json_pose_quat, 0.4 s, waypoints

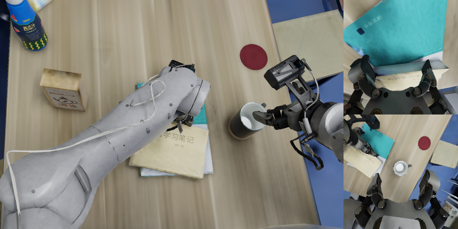R 373 -174 232, 56 16 -81, 42 -90 11, 106. L 422 32 31, 11 -5 -99, -45 -89 0, 121. Camera 168 184 859, 29 -18 -94, -12 -98 15
{"right": {"position": [0.373, -0.174, 0.232], "rotation": [0.012, -0.926, -0.224, -0.305], "gripper": 0.106}, "left": {"position": [0.422, 0.032, 0.031], "rotation": [0.012, 0.970, -0.234, 0.060], "gripper": 0.121}}

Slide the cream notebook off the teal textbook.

{"right": {"position": [0.339, -0.148, 0.233], "rotation": [-0.007, -0.927, -0.287, -0.244], "gripper": 0.096}, "left": {"position": [0.375, 0.056, 0.029], "rotation": [0.007, 0.984, -0.172, 0.052]}}
